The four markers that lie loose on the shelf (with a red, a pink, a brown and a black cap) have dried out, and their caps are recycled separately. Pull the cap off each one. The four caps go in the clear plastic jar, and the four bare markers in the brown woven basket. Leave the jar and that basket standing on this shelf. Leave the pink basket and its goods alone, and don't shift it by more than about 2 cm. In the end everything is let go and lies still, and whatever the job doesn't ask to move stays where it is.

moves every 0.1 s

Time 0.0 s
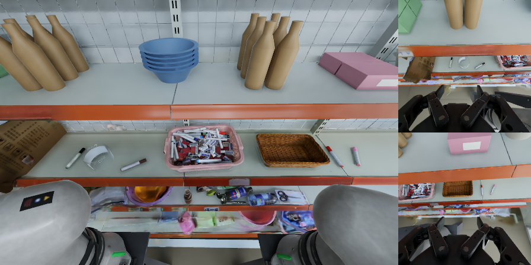C545 R628561289497589546600506496089e553545178 L374558295502588548600500496089e446545181

R506505503500500501460 L497503501500501497460
R512510506500501501460 L493507502499502495460
R525520512501501502460e504473506 L487515503498503490460e487467506
R536530517501502502469e512463508 L481520504498505486469e476455508
R548544522502502503479 L479533503499507480478
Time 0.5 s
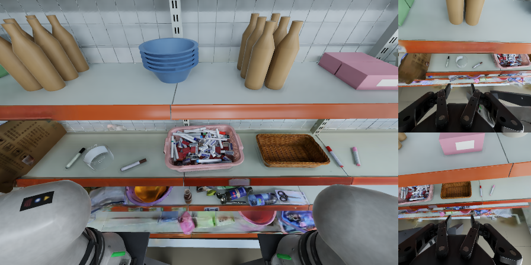C545 R634566292496588548599508494053e556540179 L372564295512587547599490493055e443541181

R556555525501502503488 L480543503501509476487
R559562527502503503500 L489556506503510473500
R559566529502503502500 L497565509504510472500
R557570528502503501500 L506567514504510474500
R557571526502504500500 L510568518503509476500
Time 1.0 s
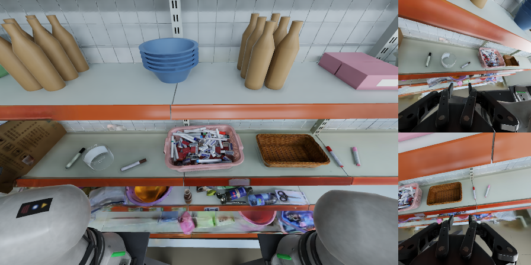C545 R654589303495584553598513488045e573525183 L373585297547574548588458480046e429532182

R556573524502505499500 L512561521501508481500
R556574524502506497500 L513555522499507485500
R554575526502507496500 L512545520498506489500
R552575528502507495500e589483544 L510538517497505492500
R550570535501508494500e594485557 L506529512497504495500
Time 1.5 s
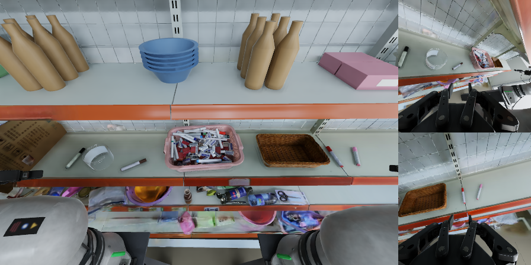C545 R671616314501580559597514480045e602516195 L380602305565562545576441473046e410529185

R550566543500509493500 L503523508498503497500
R549556553498511493500 L498515503e483499504
R547547556497511493500 L495510501
R539529543496508494500 L493507500
R538520541496508493500 L493505500
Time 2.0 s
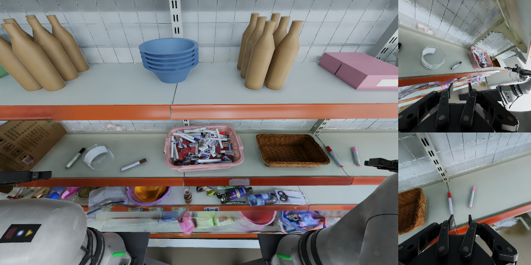C545 R684636333511580559595510469045e632513223 L382606307567560543573438472046e405528186

R539516540497509493500 L493505500
R537516537498510493500 L494505501
R532514537498509494500 L495504501
R526508530499507495500 L497502502
R522503522500506495500 L498501501
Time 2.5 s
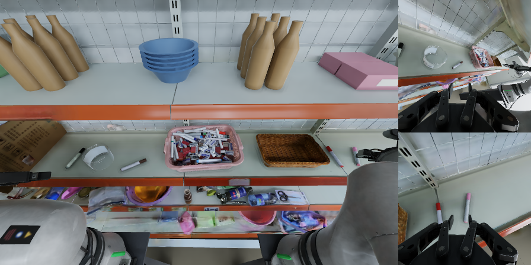C545 R692643347520581556592504461045e640512250 L380607307567561543574439472046e404528186

R518499510500505496500
R515498502500504497500
R512496499500503498500
R510495498
R508495499
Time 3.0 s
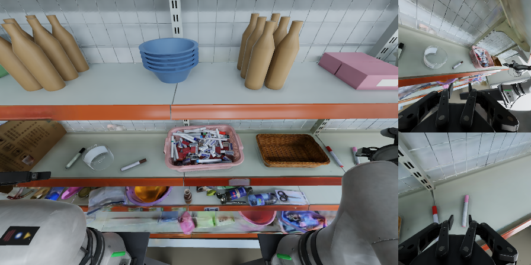C545 R694644348522581555591503459045e640513255 L380607307567561543574439472046e404528186

R507495500
R506496500
R504497501
R502499501
hold
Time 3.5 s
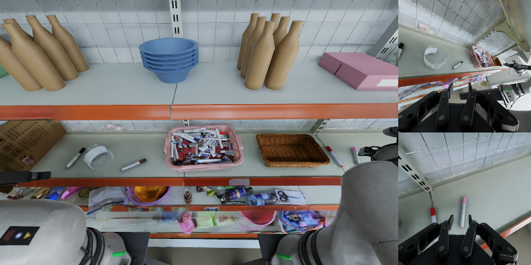C545 R696643348524580555591502458045e639512256 L380607307567561543574439472046e404528186

hold
hold
hold
R501508503
R502516505501500499500
R503524509
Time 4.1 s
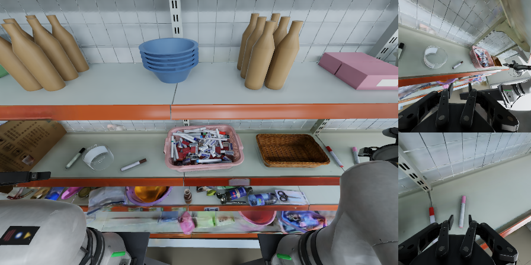C545 R696644348525580554590501457045e640513258 L380607307566561543574439472046e404528186

R504531513502500498500
R504532514503500498500
R505532513503500498500
R505527510e518528504
R505522508e516525498
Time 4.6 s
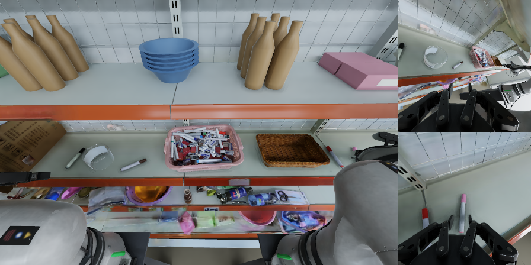C545 R697653351527579555589501454045e644519265 L380607307566561543574439472046e404528186

R504514506
R502508507502497499500
R501504506502497499500
R501502504502498499500
R501502504
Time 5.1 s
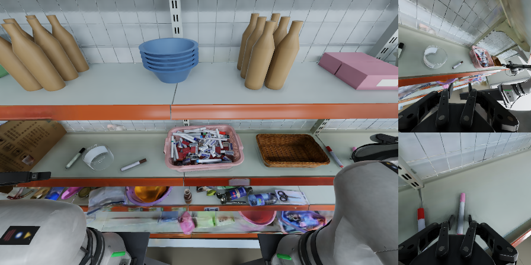C545 R698655352528579555589500455046e645521265 L380607307567561543574439472046e404528186

R500502504
R500502504
R500502502
R500502501
R500502500
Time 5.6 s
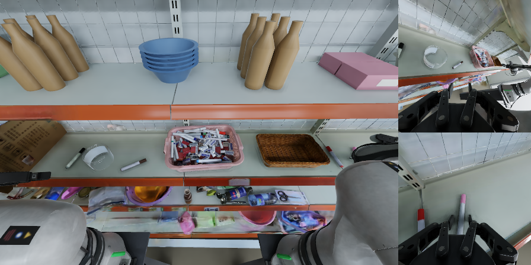C545 R698655353528578556590500456046e646523263 L380607307567561543574439472046e404528186

R499502500
R499502500
R499502500
R499502500
R499502500
R499502500
R499502500
R499502500499500500460
R499502500499500500460
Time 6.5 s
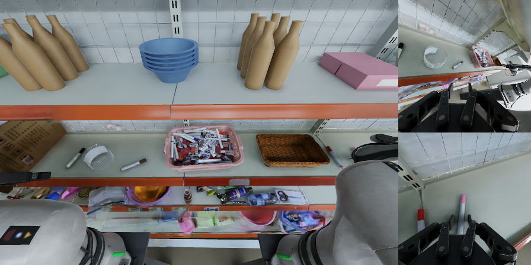C545 R698655353528578557590500456039e647523263 L380607307567561543574439472046e404528186

R499502500499500501460
R500503497499500501466
R500504496499500501476
R501504495499500501485
R500496494499500501487 L503504503500500499500
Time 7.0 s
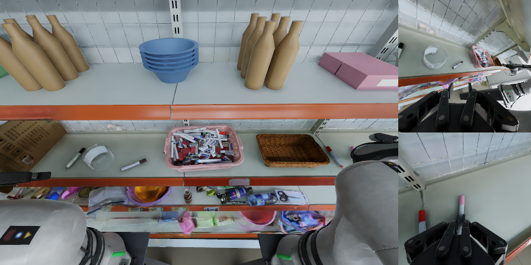C545 R698655354528577557590500456013e647523263 L380607307567561543574439472046e403528187

R499488493500499501487 L506508506499501498500
R493475492501498502487e493484470 L511515512499501496500
R487462492503496503490 L514522518499502494500
R468451496506493504490 L520528524499503492500
R450445499507491505490 L523532529498504491500
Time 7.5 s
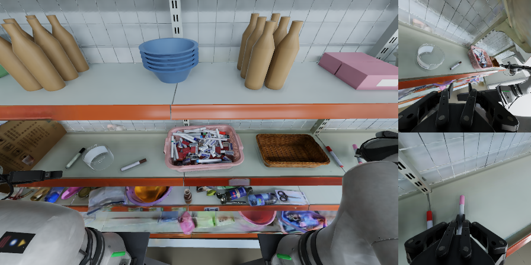C545 R695648353522576561591507459013e646521253 L385612311571557541570435471046e397528189

R430448502508488506490 L527533531497505491500
R415453505508486507490 L529533532497505492500
R407460506508485508490 L530531531496504492500
R404465507507485509490 L530529531495503492500
R403471509507485511490 L531526530495502492500
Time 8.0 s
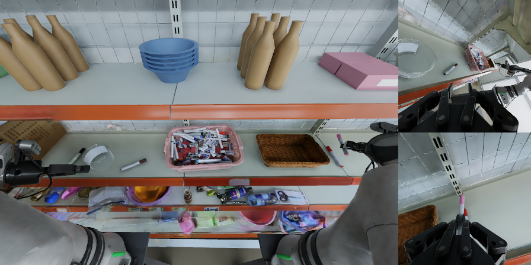C545 R667635357503571570595519475013e641518236 L397623322579550536561428468046e378531198

R403475511508485512490 L532523531495502493500e453524528
R403480511508485514490 L534519532495501493500
R402483512508485515490 L537515534495501492500
R402486511508484516490 L540511536496501492500
R402487511507484516490 L543509537496500491500
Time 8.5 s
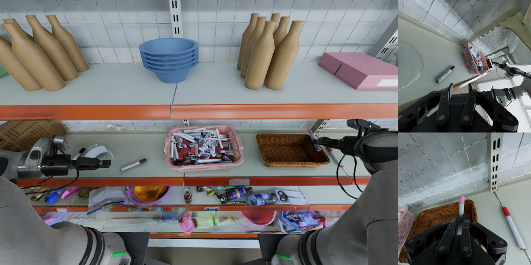C545 R634632361478566572593537495013e642523228 L410629332583547530555422470046e364535209

R402488510507483516490 L544506537496500491500
R402488509507483515490 L546504536496500491500
R401488507507483515490 L546501535496499491500
R401489506506483515490 L547499534496499491500
R401491502505483514490 L548496533496498491500
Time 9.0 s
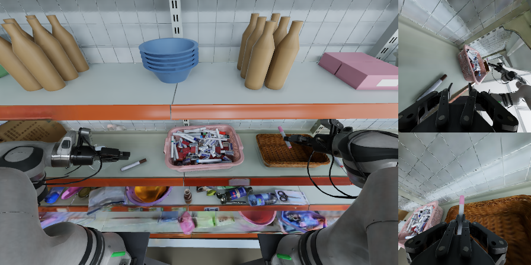C545 R599630365451555567583554515013e648536228 L425630343586543527550418472046e353542223

R402492500504484514490 L549494532496498491500e476536535
R403490496504484514490 L550492530496497491500e478535535
R403489494503485514490e518542528 L550490529496497491500
R404487491503485514490 L551488526496497491500
R405484489502486514490 L551486524496497491500
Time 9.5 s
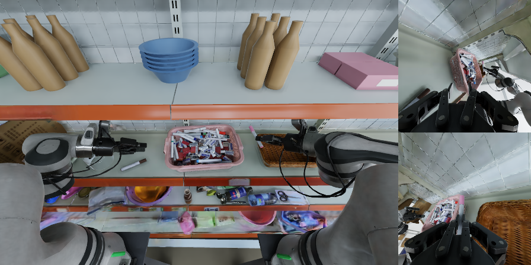C545 R565628364430544556568566533013e655548240 L442627352588539527545414475046e346548236

R406482488500487514490 L552484522496497490500
R407480487499488514490 L552482520496497490500
R409480486499489513490 L552480518496496489500
R409480484498490513490 L552479516496495488500
R412480481497490512490 L552477514496495488500
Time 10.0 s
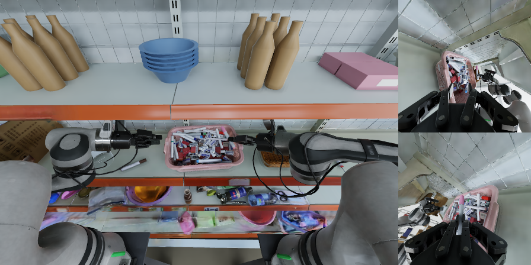C545 R534624360416534543552574542013e657558259 L457621357590534529540411477046e343553247

R414480480497490512490 L552477512496495487500
R423482481496492512490 L548478509496495487500
R432483483496493511490 L544479507496495486500
R444485486496495510490 L537482506496495487500
R454486489497497509490 L532484505496496488500
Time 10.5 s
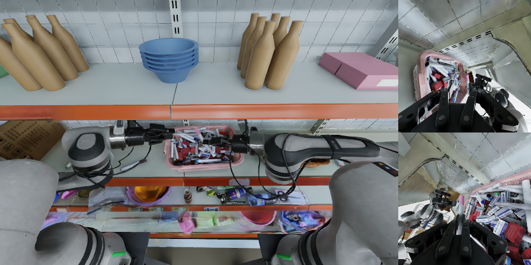C545 R503620352407525528535581546013e652568283 L473614359591525532532408479046e342561259

R467488492497499507490 L525487504496496490500
R477489494498500506490 L520490504496497491500
R487490497498501504490 L515494503496498493500
R495491499499502503490 L511496502496498494500
R499491500499502502490 L509498502496498495500
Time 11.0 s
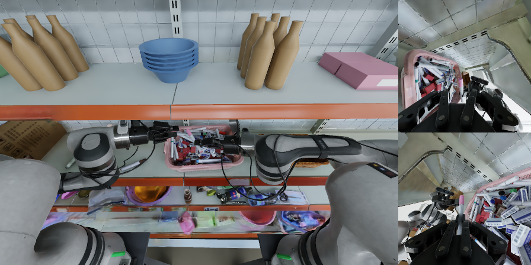C545 R496619350406521525531583546013e649573290 L477611360592521534529406480046e342565262

R500491499499502502490 L508499502496498495500
R500491499499502502490 L509499501496499495500
R500491498499502502490 L509499501496499495500
R499491498 L508499502497499496500
R499492497 L506499502498499497500
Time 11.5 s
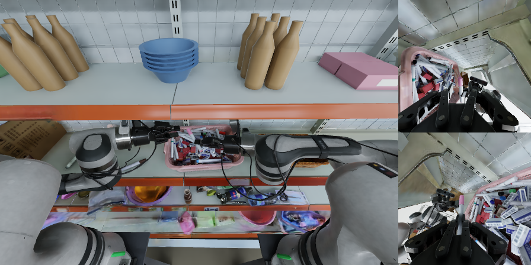C545 R496618351406521526531584545013e649573290 L479611360592519534526405483046e342566263

R499494497 L503499502
R500495498 L500500502
R500497499 L498501502
L497502502
L498502501
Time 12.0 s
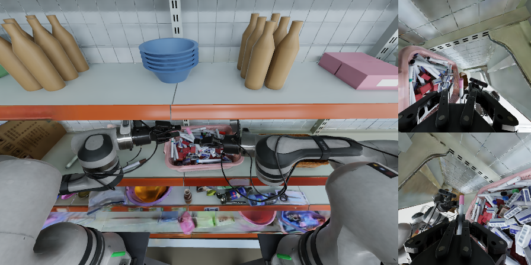C545 R495617350406519527530584545013e649573290 L480610360592518535524404484046e342568264

hold
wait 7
L507502501
L514503502
L521505505
L526506508
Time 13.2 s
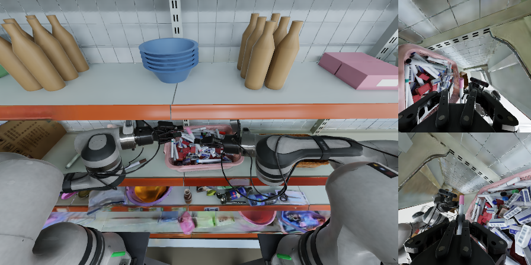C545 R495616350406519527530584545013e649573290 L483611360592519534525405483046e343568268

L526506509
L524505510499498499500
L518503509498498498500
L512502508498497498500
L506500507499497498500
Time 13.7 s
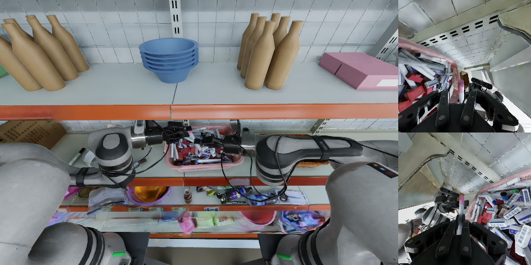C545 R495616350406519527530584545013e649573290 L491613362592520533526405484046e345569280

L502499506499497498500
L500499505499497498500
L499499504499497498500
L499498504500498498500
L500498504500498498500
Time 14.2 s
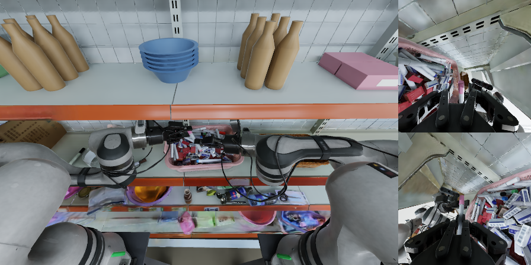C545 R496617350406520527530584545013e649573290 L491614362592520534526405484046e346570281

L500498503
L500498502
hold
hold
hold
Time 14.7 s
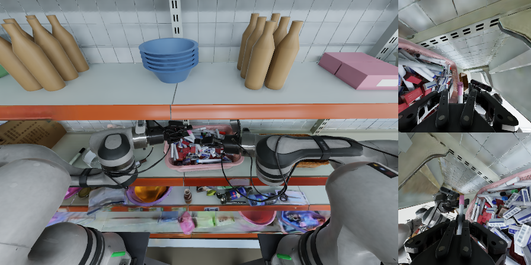C545 R496617350406520527530584545013e649573290 L491613363592518535524404485046e346572281

hold
hold
L499500500500500500460
L499500500500500500460
L499500500500500500460
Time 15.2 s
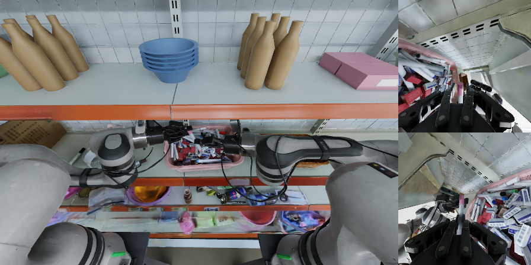C545 R496617350406520527530584545013e649573290 L491613363592518535524404485030e346572281

L499500499500500500466
L500500499500500500475
L500500499501500500484
L500500499501500500485
L500500499500500500485
R502501496 L498498503
R504502493 L496497507
R507504488 L493496511
R510505484 L490494516
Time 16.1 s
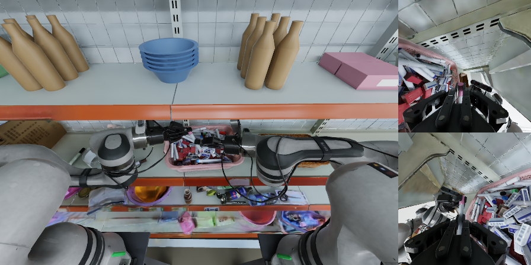C545 R496617349406520527530584545013e649573289 L491613363592518534524404485015e346572280

R511506482 L488493520
R511507480 L484492525
R510508482 L481493529
R508506485 L485493523
R506502492 L494495511
